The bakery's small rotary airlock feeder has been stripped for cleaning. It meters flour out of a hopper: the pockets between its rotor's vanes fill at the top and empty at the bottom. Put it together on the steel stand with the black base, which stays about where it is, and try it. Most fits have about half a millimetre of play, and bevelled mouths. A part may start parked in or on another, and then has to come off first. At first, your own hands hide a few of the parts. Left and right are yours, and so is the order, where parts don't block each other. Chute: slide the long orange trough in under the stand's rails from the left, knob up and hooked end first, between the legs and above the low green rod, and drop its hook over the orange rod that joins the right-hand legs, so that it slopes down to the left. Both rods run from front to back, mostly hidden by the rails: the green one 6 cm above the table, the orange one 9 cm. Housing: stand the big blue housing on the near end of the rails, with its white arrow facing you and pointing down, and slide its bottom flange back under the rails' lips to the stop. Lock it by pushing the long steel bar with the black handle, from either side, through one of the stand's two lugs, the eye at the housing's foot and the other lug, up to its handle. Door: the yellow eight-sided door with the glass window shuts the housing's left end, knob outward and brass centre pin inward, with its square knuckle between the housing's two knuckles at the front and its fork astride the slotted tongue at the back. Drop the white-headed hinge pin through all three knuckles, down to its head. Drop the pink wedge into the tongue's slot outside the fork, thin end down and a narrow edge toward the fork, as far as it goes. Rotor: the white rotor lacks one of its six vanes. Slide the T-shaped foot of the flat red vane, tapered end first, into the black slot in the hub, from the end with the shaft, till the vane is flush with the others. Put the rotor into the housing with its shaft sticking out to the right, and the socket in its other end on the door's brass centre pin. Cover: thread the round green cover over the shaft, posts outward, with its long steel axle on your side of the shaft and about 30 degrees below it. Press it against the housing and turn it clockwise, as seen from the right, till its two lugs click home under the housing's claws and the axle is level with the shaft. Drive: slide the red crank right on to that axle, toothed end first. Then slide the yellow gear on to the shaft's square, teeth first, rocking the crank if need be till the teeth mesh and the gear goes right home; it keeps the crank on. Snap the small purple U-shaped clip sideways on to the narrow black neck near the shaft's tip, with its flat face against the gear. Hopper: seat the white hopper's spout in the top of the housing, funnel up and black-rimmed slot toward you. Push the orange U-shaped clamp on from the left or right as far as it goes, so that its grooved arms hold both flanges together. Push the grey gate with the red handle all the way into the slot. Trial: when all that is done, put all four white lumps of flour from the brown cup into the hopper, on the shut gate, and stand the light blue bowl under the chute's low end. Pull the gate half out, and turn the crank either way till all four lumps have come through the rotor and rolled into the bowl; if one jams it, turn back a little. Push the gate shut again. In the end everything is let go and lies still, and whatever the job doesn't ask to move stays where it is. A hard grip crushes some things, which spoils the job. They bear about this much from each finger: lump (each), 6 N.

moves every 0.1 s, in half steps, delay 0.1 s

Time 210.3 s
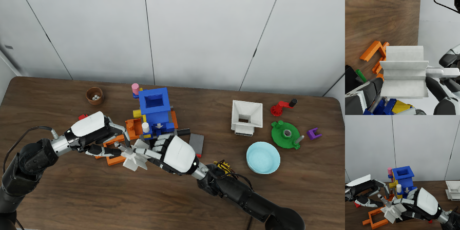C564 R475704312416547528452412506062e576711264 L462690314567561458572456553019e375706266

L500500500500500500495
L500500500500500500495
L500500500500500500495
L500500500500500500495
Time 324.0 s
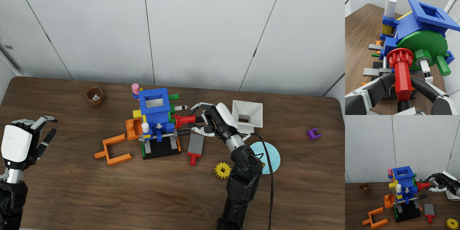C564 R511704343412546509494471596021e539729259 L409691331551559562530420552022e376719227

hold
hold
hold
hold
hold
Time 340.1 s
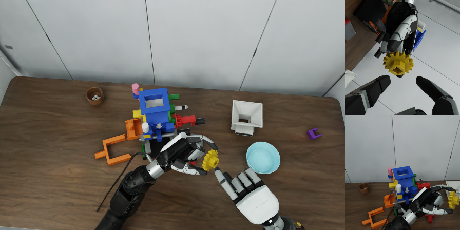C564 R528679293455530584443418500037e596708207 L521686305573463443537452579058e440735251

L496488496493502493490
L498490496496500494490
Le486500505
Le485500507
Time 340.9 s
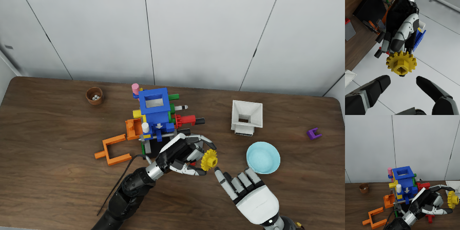C564 R528679293455530584443418500037e596708207 L520685304572458445536454582058e438735252

hold
hold
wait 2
R493504513500498502500
R490508523
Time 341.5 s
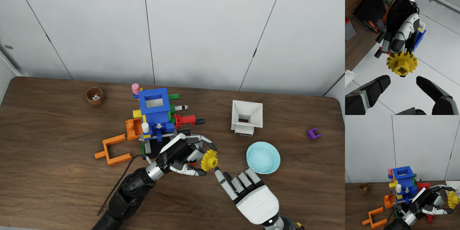C564 R528679293455530584443418499037e595709208 L520684304572458445536454581058e438735252

R492508521
R492510519500498502500
R492510519
R492510521
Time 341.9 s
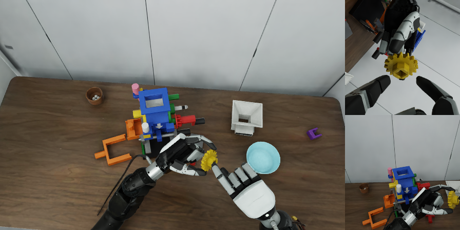C564 R527680297454529584444417498037e594711211 L520684304572458445536454581058e438735252

R493506513
R493506511
R493508513
R495508510
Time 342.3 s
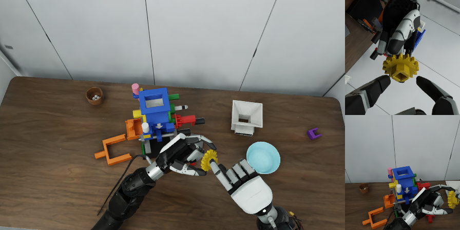C564 R525680299454528584445417497037e593712214 L520684304572458445536454581058e438735252

R493508511e501500512
R491508513e501500514
R495508512
R499506508
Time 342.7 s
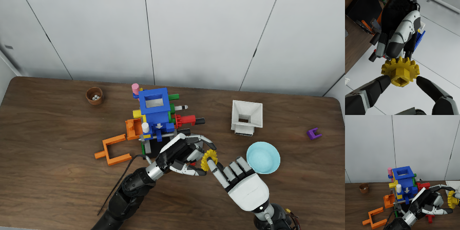C564 R524681300453528584445417497037e593713216 L520684304572458445535454581058e438735252

R500504504
R500504502
R500504502
R500504502
R500504502
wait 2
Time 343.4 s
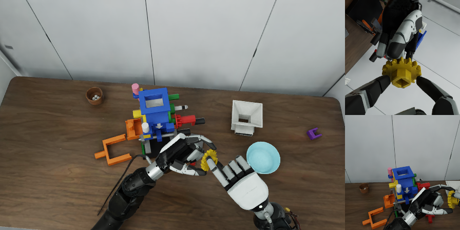C564 R524682301453529584444417498037e593713217 L520684304572458445535454581058e437735252

hold
R500500502
R498500504
R498500504500500502460
R498500502500500502460
R498500500500500502479
R498498498500498500479
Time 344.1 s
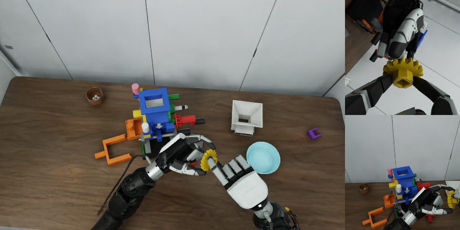C564 R524682302454529584445417498027e592713217 L520684304572458445535454581058e437735252

R500498498500498500479
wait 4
L502500500500502500522
L502500500500502500522
L502500498500500500516
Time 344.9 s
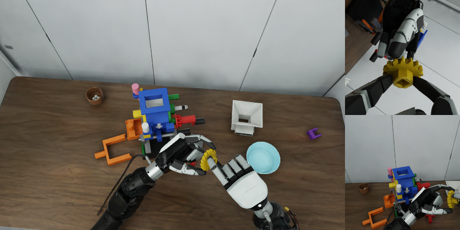C564 R524682302454529584445417498027e592713218 L520684304572458445536454581062e437735252

L500500500498500500505
hold
hold
hold
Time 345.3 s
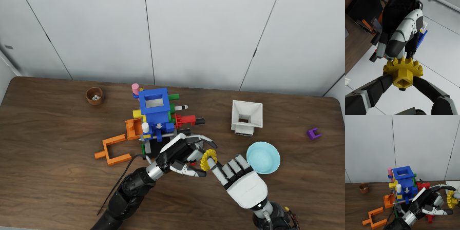C564 R524682302453529584445417498027e592713218 L520685304572458444536454581067e437735252

L491504507
L485508511
L485508513
L489508511
L491504509e475496514
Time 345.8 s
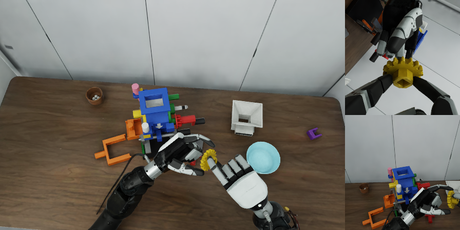C564 R524682302453529584445417498027e592713218 L518686305572458445536455581067e436735253

L489504507e473496516
L489508509
L489508509
L491504509
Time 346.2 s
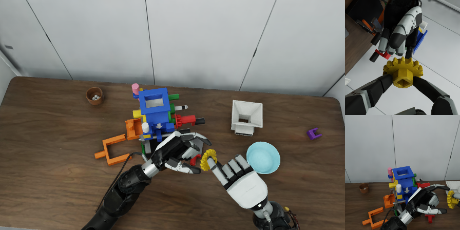C564 R524682302453529584445417498027e592713218 L516687307572457445536455582067e432734254

L494500504
hold
hold
hold
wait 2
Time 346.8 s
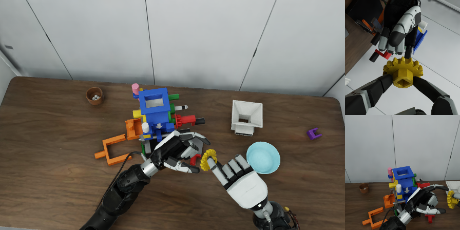C564 R524682302453529584445417498027e592713218 L516687307572458445536455582067e432734255

hold
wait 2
L500482496508496499500
L499462492516492499500
L492446503522486498500
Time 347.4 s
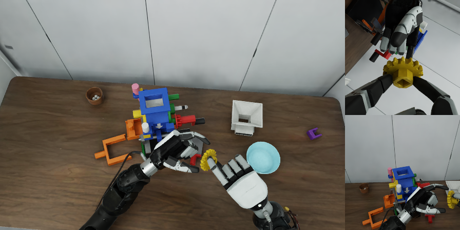C564 R524682302453529584445417498027e592713218 L515685307572459444535453581067e432734256

L485442513524484500500
L470440523526480502500
L460438527528478502500
L447444533529476506500
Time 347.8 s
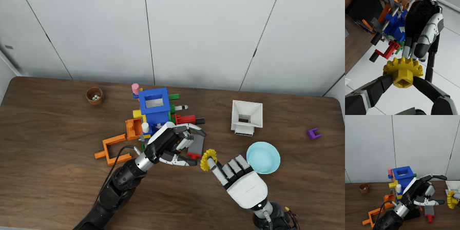C564 R524682302453529584445417498027e592713218 L511674310578468447526439575067e430732260

L439450533529474508500
L432460532525472508500
L430470530521474508500
L446482523517480509500
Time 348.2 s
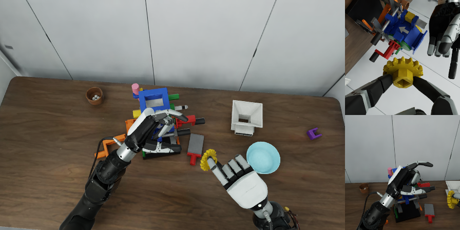C564 R524682302453529584445417498027e592713218 L499665315587480456517427566067e423729266

L442488521515480511500
L434488522517478513500
L439490519515478511500
L437496517513478513500
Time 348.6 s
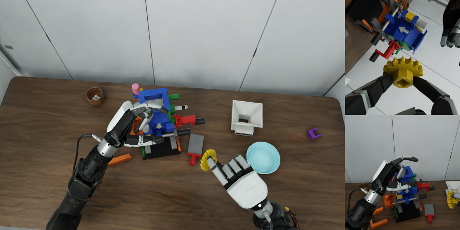C564 R524682302453529584445417498027e592713218 L488662319594491466514421560067e413727267

L431498516513476515500
L441502515511480513500
L439504515511478515500
L431506516514474519500
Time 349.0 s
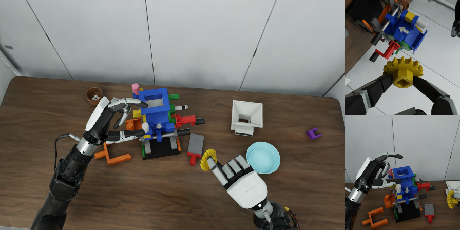C564 R524682302453529584445417498027e592713218 L476661322598502478514417554067e403724267

L445504511509480515500
L441506511509480515500
L435508510512476519500
L449508508507480515500
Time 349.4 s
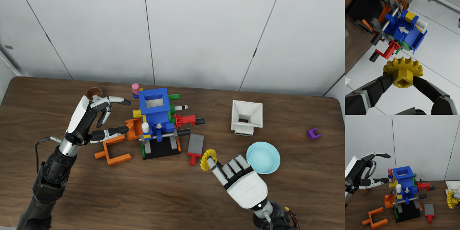C564 R524682302453529584445417498027e592713218 L465661324599514493516414549067e394722264

L448508506509480515500
L439512509512474519500
L425514512512468523500
L425514512512468523500
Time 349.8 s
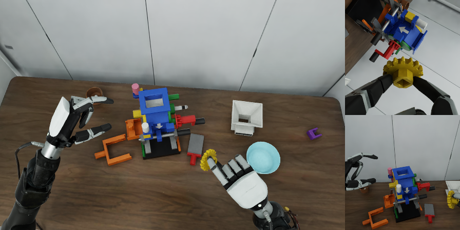C564 R524682302453529584445417498027e592713218 L454662326596526510519413545067e385719259

L427518514512468521500e468494457
L427522514510468521500e478500456
L429528514508468519500
L429534514508468519500
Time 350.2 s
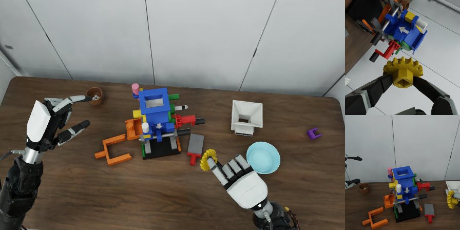C564 R524682302453529584445417498027e592713218 L439665329586538533523412542067e378717251

L453526508505480512500
L454532506501482512500
L445540509501476516500
L447538509501478512500
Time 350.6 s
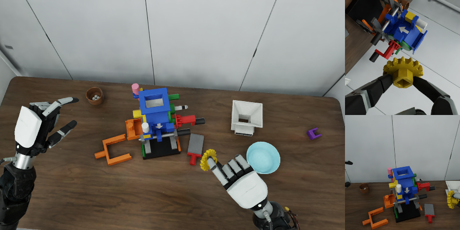C564 R524682302453529584445417498027e592713218 L430670331576545547526413542067e375717244

L450546506499480512500e502510458
L448554504499480514500
L446556503497480512500
L462544501497486506500
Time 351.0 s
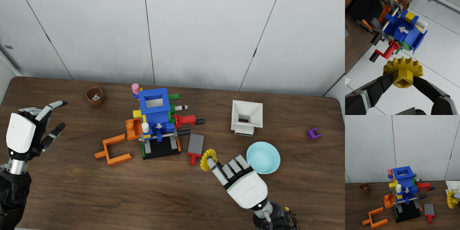C564 R524682302453529584445417498027e592713218 L420678332564552557529415545067e375717237

L472538498496490504500
L476534496497490506500
L476534496497490506500
L478530498496492504500
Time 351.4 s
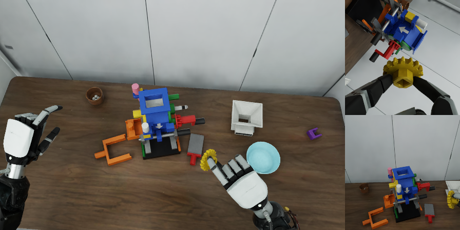C564 R524682302453529584445417498027e592713218 L414684332557556560529418548067e374718232

L482526498496494504500
L486520497
L488516497500496502500
L488516497500496504500
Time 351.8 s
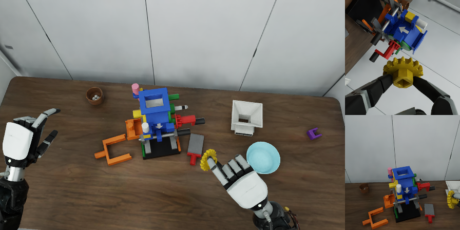C564 R524682302453529584445417498027e592713218 L412688332554558561530419550067e374718229

L488518497498496504500
L488518499
L490512499
L494506499
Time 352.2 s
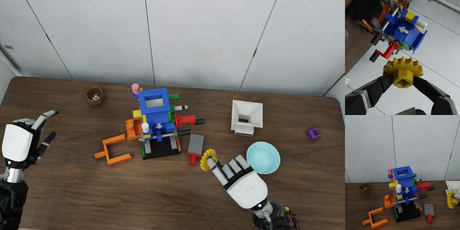C564 R524682302453529584445417498027e592713218 L410691331552559561530420551067e374718228

L496504498
hold
hold
hold
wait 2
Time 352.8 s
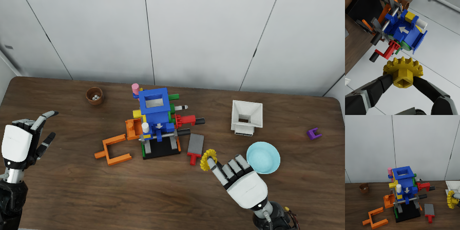C564 R524682302453529584445417498027e592713218 L409691331552559562530420551067e374718227

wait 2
R497502506487498509490
R495502512473494516490
R492506527469494517490
R491504537469492515490
